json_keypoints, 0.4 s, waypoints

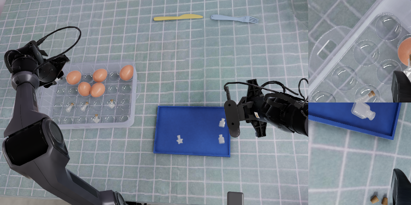R 288 -59 65, 41 27 -87, 88 15 46, 13. L 379 505 110, 25 20 -95, 67 -74 3, 18. Camera -30 7 863, 38 21 -90, 6 -98 -21
{"right": {"points": [238.8, -91.5, 169.6, 273.4, -61.7, 57.4, 302.4, -56.9, 72.5]}, "left": {"points": [348.9, 481.7, 223.3, 392.1, 491.2, 110.2, 366.7, 519.1, 109.1]}}

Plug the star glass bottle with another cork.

{"right": {"points": [267.2, -106.7, 166.1, 288.1, -88.7, 48.2, 319.1, -95.5, 57.2]}, "left": {"points": [349.9, 503.2, 192.3, 379.9, 512.4, 75.4, 357.0, 534.6, 75.6]}}
